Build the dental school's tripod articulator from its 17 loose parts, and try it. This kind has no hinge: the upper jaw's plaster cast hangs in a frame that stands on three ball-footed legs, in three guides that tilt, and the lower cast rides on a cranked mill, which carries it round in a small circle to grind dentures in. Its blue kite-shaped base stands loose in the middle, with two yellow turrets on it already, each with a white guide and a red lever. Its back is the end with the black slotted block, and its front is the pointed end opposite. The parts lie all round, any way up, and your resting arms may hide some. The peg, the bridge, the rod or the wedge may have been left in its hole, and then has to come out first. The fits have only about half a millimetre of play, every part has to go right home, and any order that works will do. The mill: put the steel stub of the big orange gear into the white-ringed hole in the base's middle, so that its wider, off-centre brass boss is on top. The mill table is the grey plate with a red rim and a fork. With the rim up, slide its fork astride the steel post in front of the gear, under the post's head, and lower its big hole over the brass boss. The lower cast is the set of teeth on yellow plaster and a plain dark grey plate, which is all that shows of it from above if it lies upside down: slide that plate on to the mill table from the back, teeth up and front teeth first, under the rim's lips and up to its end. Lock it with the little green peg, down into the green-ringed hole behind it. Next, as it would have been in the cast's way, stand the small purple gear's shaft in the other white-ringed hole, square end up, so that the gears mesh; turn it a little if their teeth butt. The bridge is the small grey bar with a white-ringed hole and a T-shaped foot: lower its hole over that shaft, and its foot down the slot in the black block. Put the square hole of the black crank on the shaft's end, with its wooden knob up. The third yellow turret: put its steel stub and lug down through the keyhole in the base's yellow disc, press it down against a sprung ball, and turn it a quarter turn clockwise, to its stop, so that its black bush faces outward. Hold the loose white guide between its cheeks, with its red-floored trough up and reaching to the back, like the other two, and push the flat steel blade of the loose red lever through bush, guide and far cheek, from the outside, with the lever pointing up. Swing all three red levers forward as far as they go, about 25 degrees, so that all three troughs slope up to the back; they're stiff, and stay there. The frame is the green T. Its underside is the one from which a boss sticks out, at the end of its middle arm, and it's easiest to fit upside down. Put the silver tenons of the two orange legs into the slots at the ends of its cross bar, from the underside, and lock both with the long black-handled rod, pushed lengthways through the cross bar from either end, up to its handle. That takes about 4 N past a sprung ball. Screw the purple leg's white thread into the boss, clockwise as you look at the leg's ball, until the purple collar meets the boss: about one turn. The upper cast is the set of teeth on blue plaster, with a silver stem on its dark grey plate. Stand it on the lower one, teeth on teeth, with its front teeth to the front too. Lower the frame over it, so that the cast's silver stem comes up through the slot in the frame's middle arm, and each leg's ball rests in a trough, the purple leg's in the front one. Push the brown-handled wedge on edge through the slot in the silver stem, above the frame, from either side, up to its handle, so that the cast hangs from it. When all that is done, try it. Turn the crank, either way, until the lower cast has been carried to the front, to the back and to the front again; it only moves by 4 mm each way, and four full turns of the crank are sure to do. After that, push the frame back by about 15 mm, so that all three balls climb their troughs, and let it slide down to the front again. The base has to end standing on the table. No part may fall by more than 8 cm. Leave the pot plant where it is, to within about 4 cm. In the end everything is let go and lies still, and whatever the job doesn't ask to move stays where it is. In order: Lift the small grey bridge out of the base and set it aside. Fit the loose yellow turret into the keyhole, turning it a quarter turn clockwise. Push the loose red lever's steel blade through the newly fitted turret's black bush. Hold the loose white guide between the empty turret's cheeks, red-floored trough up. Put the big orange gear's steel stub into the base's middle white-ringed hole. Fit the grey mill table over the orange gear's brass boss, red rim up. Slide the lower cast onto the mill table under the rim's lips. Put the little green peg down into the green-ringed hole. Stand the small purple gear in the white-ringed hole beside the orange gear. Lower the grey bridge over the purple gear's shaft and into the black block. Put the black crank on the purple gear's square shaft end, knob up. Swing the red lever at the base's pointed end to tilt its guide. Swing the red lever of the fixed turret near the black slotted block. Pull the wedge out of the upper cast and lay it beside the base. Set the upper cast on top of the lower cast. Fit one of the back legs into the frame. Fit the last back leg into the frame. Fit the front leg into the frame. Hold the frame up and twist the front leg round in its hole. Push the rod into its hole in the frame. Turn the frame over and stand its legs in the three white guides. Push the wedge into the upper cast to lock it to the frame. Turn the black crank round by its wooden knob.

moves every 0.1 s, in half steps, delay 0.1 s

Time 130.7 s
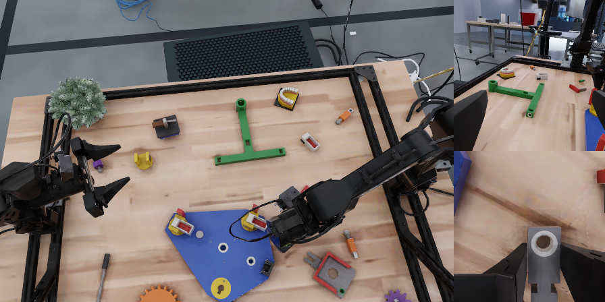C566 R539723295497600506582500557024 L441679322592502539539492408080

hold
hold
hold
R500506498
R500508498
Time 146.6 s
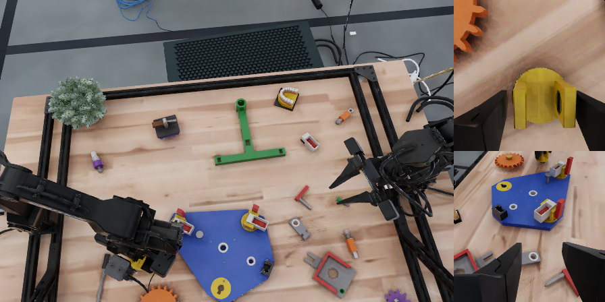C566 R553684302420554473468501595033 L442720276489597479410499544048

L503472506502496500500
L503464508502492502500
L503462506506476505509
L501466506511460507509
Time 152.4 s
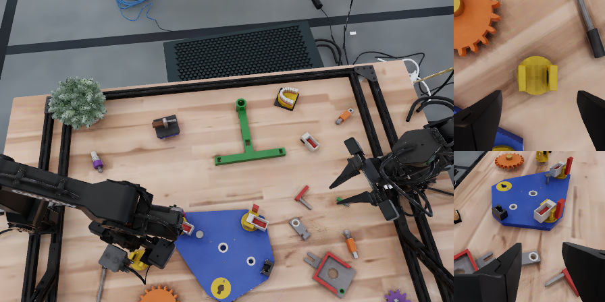C566 R553684302420554473468501595033 L443707278488597478410499543057

L498522496500500498500
L499530494
L497534492498498498500
L497530494
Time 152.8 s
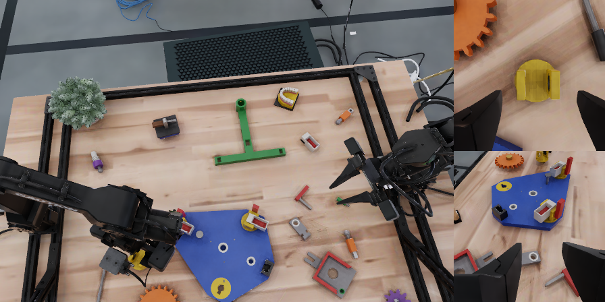C566 R553684302420554473468501595033 L443711277488597478410499543057

L497526494
L498516496
L498514496
L498512496
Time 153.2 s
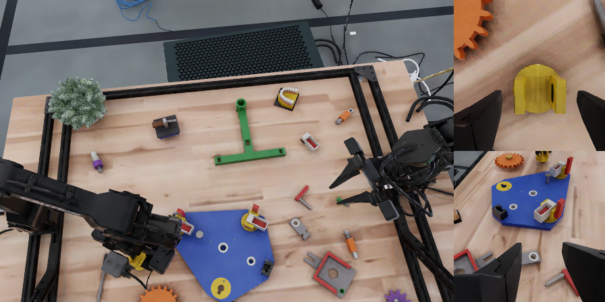C566 R553684302420554473468501595033 L442716276489597477410500543057

L498512498
L498510498
L498508498
L498508498
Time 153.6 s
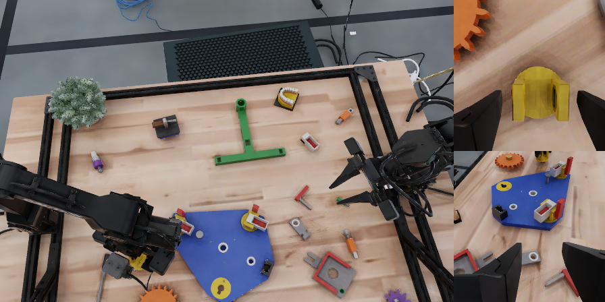C566 R553684302420554473468501595033 L442718276489597477410500543057

L498510498
L498506498500500500471
L500502498500500500471
L500500500500500500482
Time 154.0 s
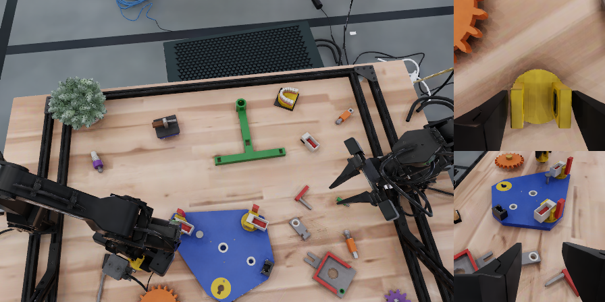C566 R553684302420554473468501595033 L442719275489597477410500543043

L500500500500500500490
L500500500500500500490
L500500500500500500490
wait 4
L500492500
L500484500
L508470499502490502490
L514462499504482504490
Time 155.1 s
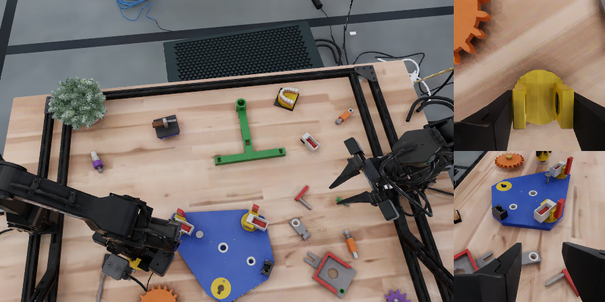C566 R553684302420554473468501595033 L442717275489597477409500542039

L528458497507460507490
L539460496513444509490
L551468491517422512490
L559476490519408514490
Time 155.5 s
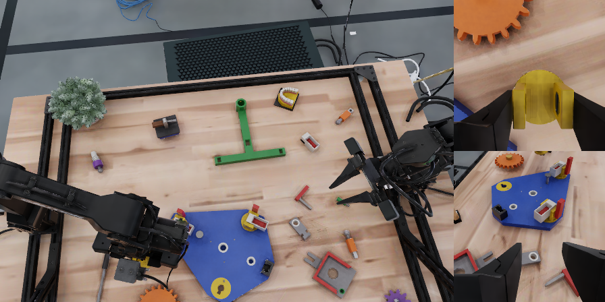C566 R553684302420554473468501595033 L448710274490598481401492512039

L564480486519400512490
L564480486519398510490
L562484484518400506490
L560486486516400504490
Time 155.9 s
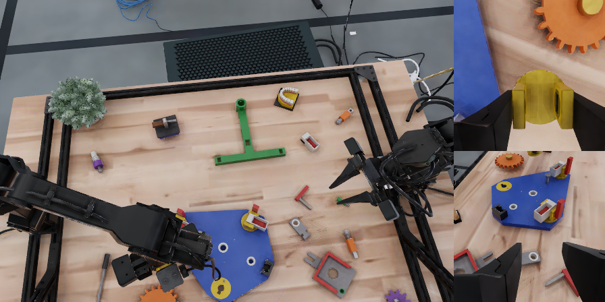C566 R553684302420554473468501595033 L460706271493599489417488446039

L560492484516398502490
L558496482514398501490
L556502480512398497490
L556506482513398495490
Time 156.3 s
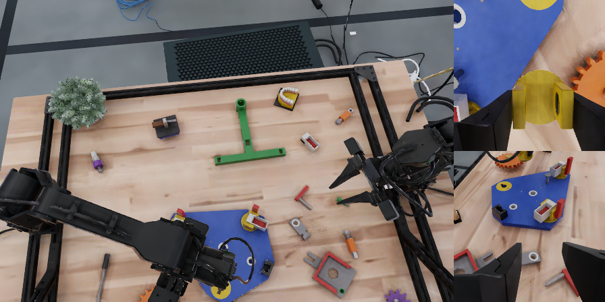C566 R553684302420554473468501595033 L473706268496600497472497404039

L556512482511398493490
L554514479509398491490
L550516479507398489490
L548516479507398487490
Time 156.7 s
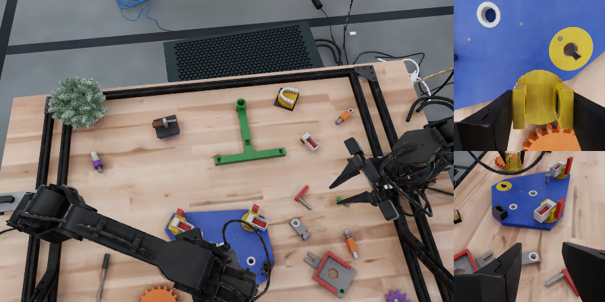C566 R553684302420554473468501595033 L484709264501600506542505409039

L540516478505412486490
L534516481503422486490
L523512488501446490490
L517508492501464492490
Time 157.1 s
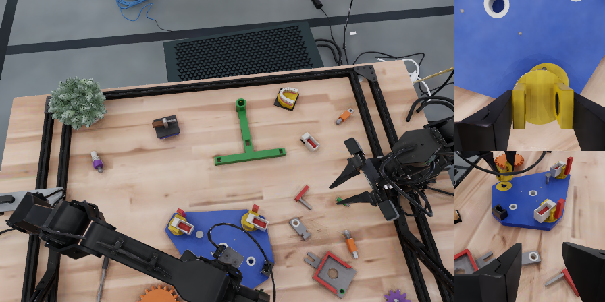C566 R553684302420554473468501595033 L491712261505599512585502448039

L508502497500484496490
hold
hold
hold
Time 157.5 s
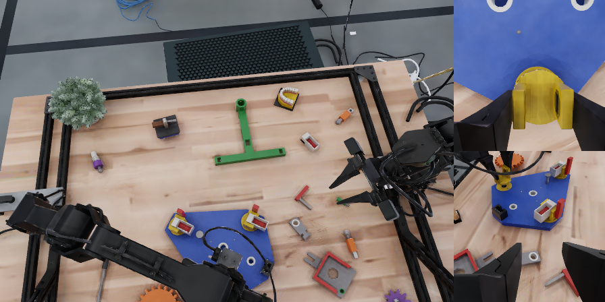C566 R553684302420554473468501595033 L493713260506599513591501458039

L496494504500510502490
L490494503500522504490
L481490510497546508490
L475488514497562512490
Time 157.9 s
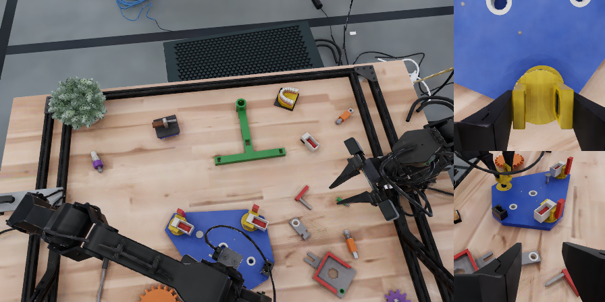C566 R553684302420554473468501595033 L492712261505599513586502448039

L464486518497582512490
L458482518495594512490
L452484519493600511490
L450484519493602511490
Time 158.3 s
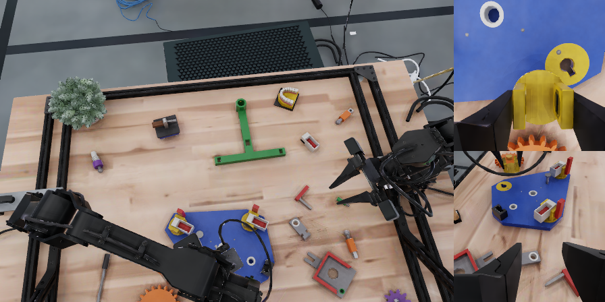C566 R553684302420554473468501595033 L484709264501600507543505410039

L448488519491602507490
L448490519489600505490
L446498517488600503490
L444504516488600503490
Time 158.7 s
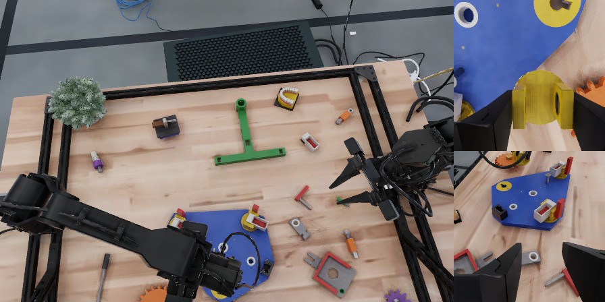C566 R553684302420554473468501595033 L473707268497600499474498403039

L444512516486602499490
L442518516484602498490
L440522514484600494490
L440524514483600492490
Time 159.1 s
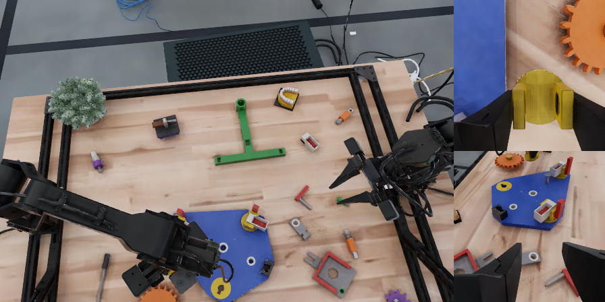C566 R553684302420554473468501595033 L461709271493599491418489444039

L436526514483600490490
L435526511481598488490
L441524510483586488490
L449520509483574488490
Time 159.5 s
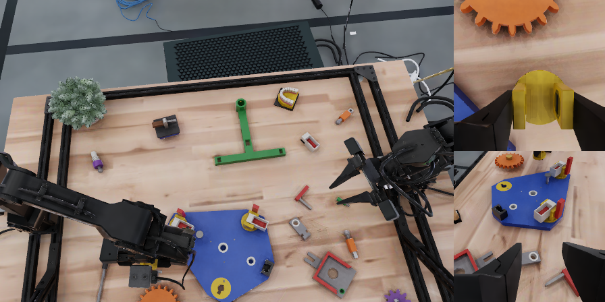C566 R553684302420554473468501595033 L448714274490598483401492509039

L465514507489552491490
L476510502493536493490
L490504501496516496490
hold
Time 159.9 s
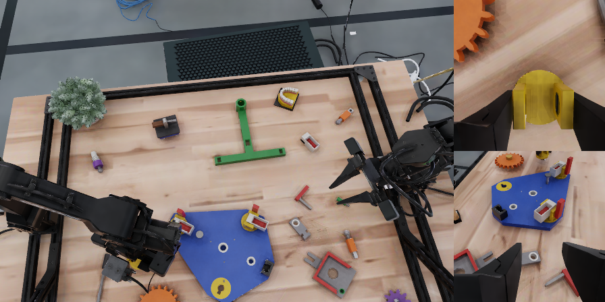C566 R553684302420554473468501595033 L442717275489597479409499542039

hold
hold
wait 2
L500504498
L500508498
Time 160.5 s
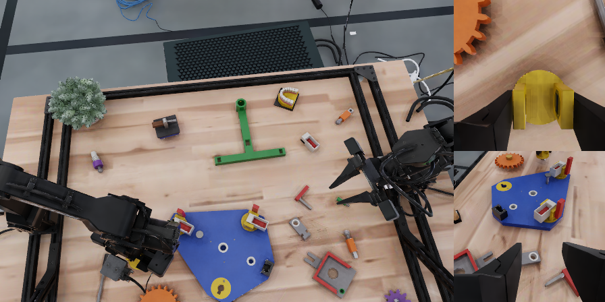C566 R553684302420554473468501595033 L442717275489597478410500543039

L500506500
L500508502
L498510500
L500506500
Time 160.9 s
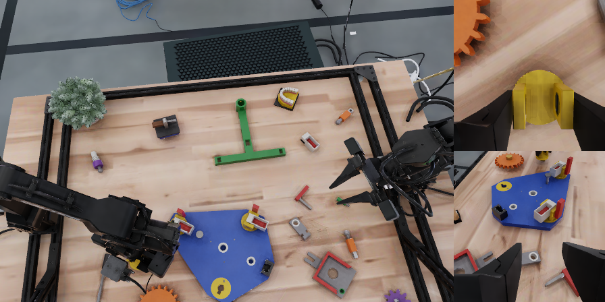C566 R553684302420554473468501595033 L442718275490597478410500543039

L500506500
L502508500
L500508500
L500508500
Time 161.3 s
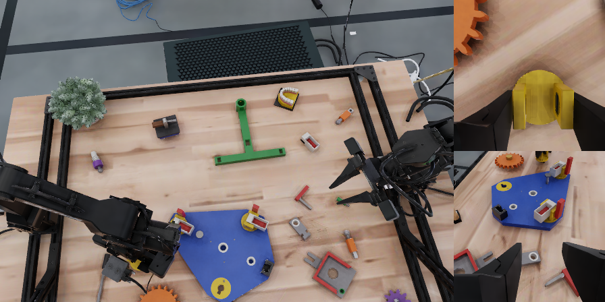C566 R553684302420554473468501595033 L442719275490597478410500543039

L500500500
L500500500
L500502500
hold
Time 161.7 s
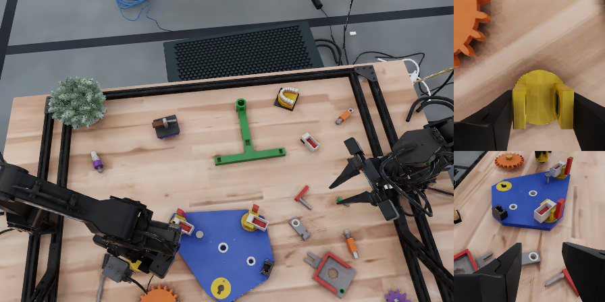C566 R553684302420554473468501595033 L442719275490597478410500543039

hold
L498500502500500500514
L498500502500500500510
L500502502500500500507
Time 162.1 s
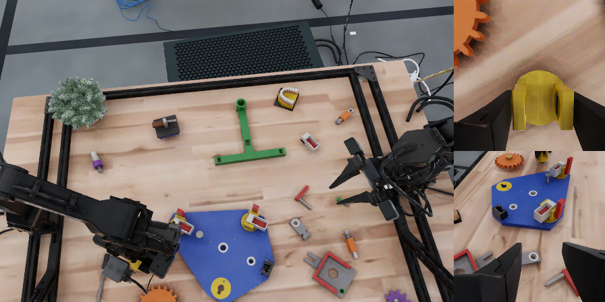C566 R553684302420554473468501595033 L442719275490597478410500543044

hold
hold
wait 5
L500492500
L502484504
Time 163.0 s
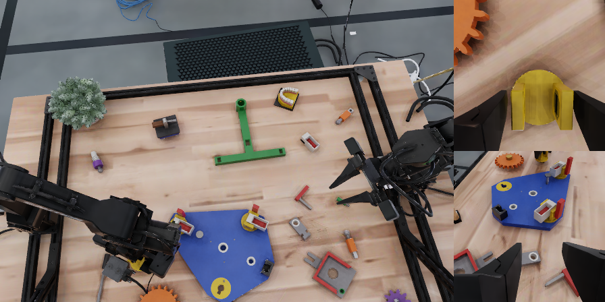C566 R553684302420554473468501595033 L442719275490597478410500543048

L503472506502496500500
L503464508502494502500
L505462507506476505509
L501464506511460507509
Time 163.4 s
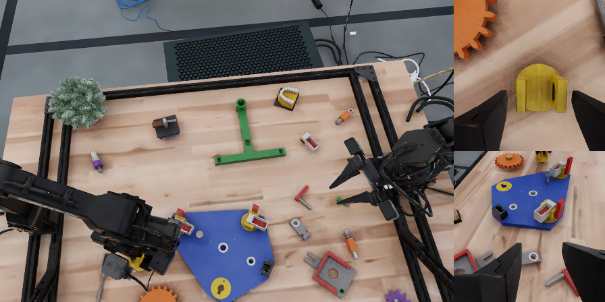C566 R553684302420554473468501595033 L442714276490597478408499539050

L498478504517438512506
L496488502521424512500
L496496498521412510500
L498498496523406508500
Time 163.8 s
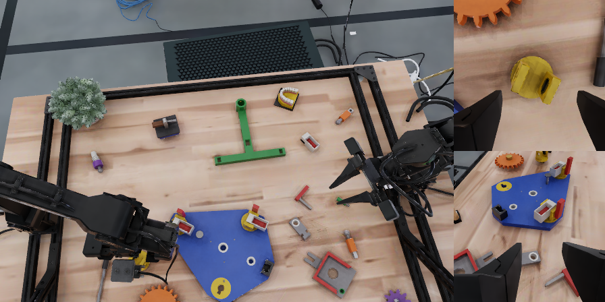C566 R553684302420554473468501595033 L442710276490599487401490495057

L496500496522406504500
L496498498522404502500
L498498496520404498500
L500496496519406496500
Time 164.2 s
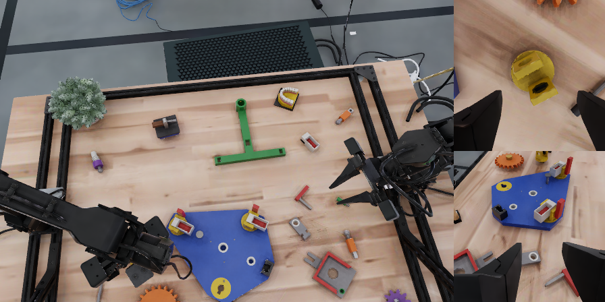C566 R553684302420554473468501595033 L441710275493600497425493434057

L498496496517404492500
L500496496517404490500
L498496496515404487500
L500494496512406483500
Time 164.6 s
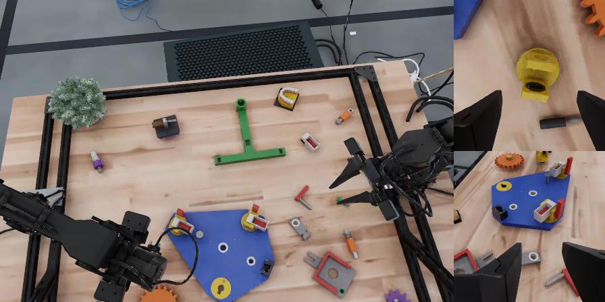C566 R553684302420554473468501595033 L442709274498600508482507402057

L500494496510406481500
L500494496510404479500
L501492494507406475500
L501492494505408474500
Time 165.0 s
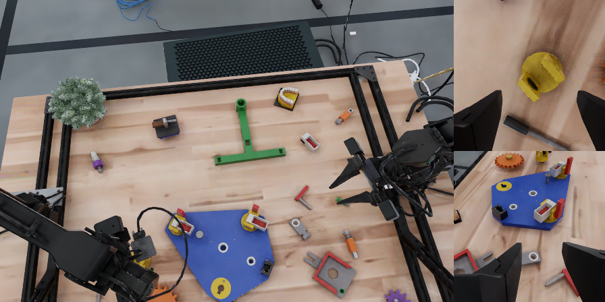C566 R553684302420554473468501595033 L442708274504599517547513413057

L501492494502420476500
L503492494502432478500
L502494496500452482500
L500496498499466488500
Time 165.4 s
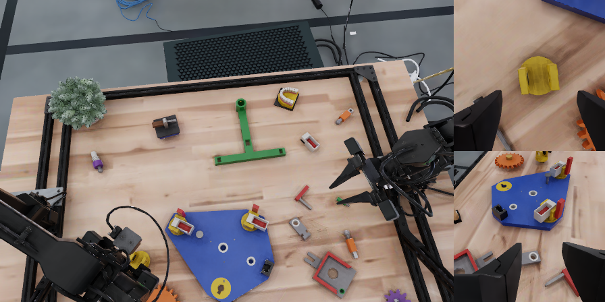C566 R553684302420554473468501595033 L442707273510597523586503449057

L498498500501484494500
L500500500
hold
hold
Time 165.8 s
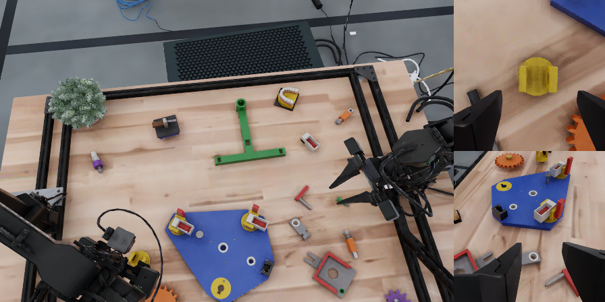C566 R553684302420554473468501595033 L442706273511596524591500459057

hold
L500500502500512504500
L500502502501522508500
L500502504500544516500
L502504504500562522500
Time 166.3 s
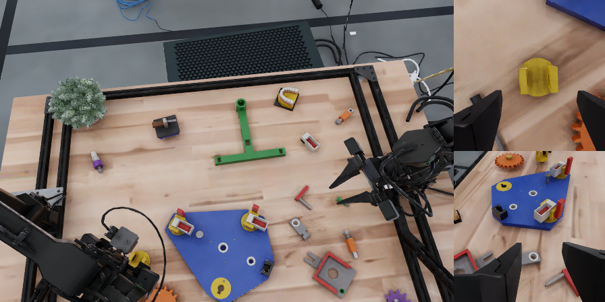C566 R553684302420554473468501595033 L442707273510597523586503449057

L499504506497582528500
L500504504495594528500
L499504506491598527500
L502504504489600525500
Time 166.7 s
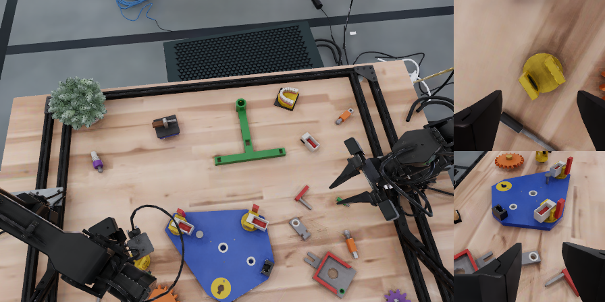C566 R553684302420554473468501595033 L442708274503599517543514411057

L502502504488600521500
L502502504486600519500
L501500506484600515500
L504500504481600512500
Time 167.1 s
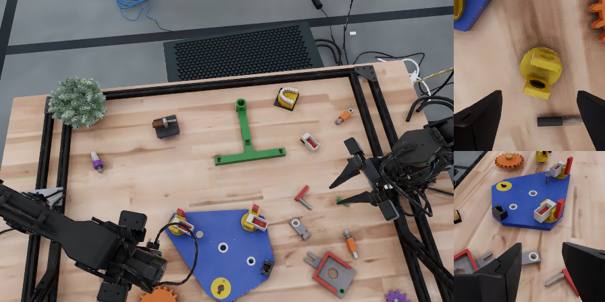C566 R553684302420554473468501595033 L442708275496600507474506404057

L504498502479600508500
L504498502478600504500
L504498504476600500500
L504498504476600498500
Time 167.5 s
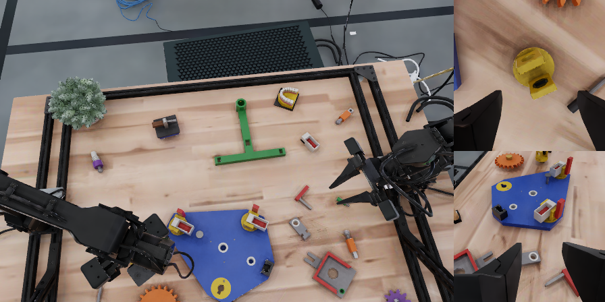C566 R553684302420554473468501595033 L442708276491600496418491443057

L506496505477598494500
L506496505475598491500
L506494503475586489500
L504494502477576488500
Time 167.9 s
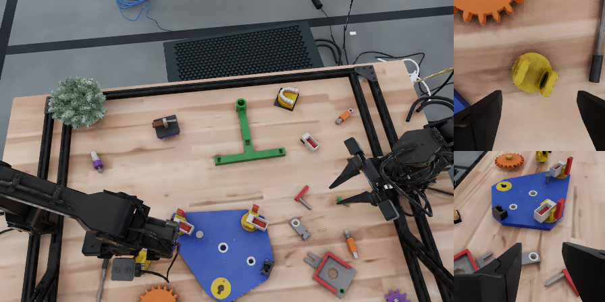C566 R553684302420554473468501595033 L443707277489598485401490509057

L504496500485552490500
L502498500491536493500
L502498500496516498500
L502500500498506500500
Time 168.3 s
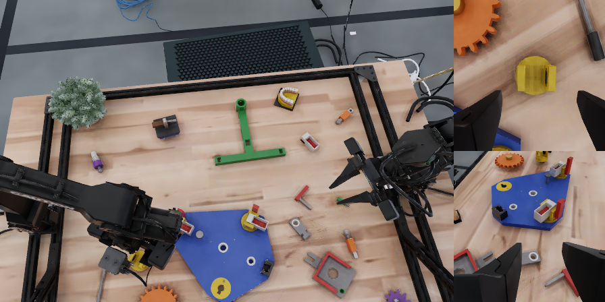C566 R553684302420554473468501595033 L443707278488597479409498542057

hold
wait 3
L500504498
L500510498
L498522496498498498500
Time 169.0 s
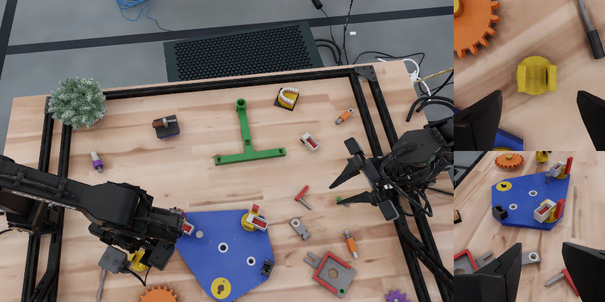C566 R553684302420554473468501595033 L443707278487597478410498543057

L497530494
L497534492
L497530494498500498500
L496526496
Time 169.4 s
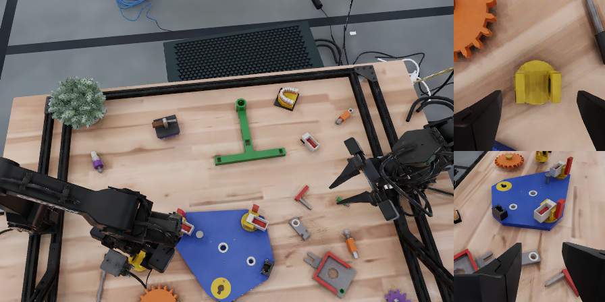C566 R553684302420554473468501595033 L442713277489597477410499543057

L498516496
L500512496
L498512496
L496512498
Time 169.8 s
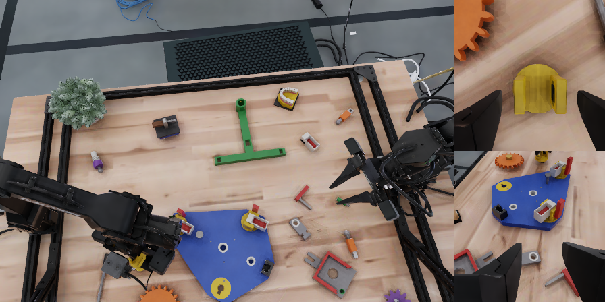C566 R553684302420554473468501595033 L442716276489597477410500543057

L498512498
L498510498
L498510498
L498510498
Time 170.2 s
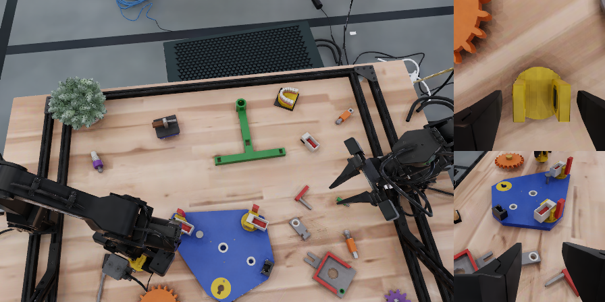C566 R553684302420554473468501595033 L442718275489597477410500543057

L500506498498498500471
L500502498498498500471
L498500500500500500482
L500500500500500500491
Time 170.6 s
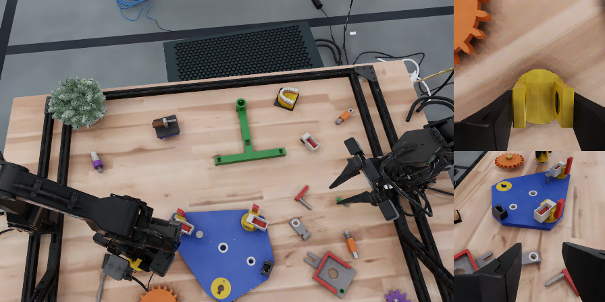C566 R553684302420554473468501595033 L442719275490597476409501542039

L500500500500500500490
L500500500500500500490
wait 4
L500492500
L500484500
L506472501502492502490
L512462499506484505490
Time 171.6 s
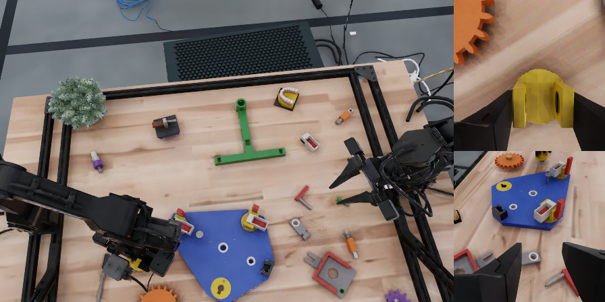C566 R553684302420554473468501595033 L442717275490597476409501542039

L526458497509460507490
L537460494513442511490
L551470493517422514490
L559476490519410514490
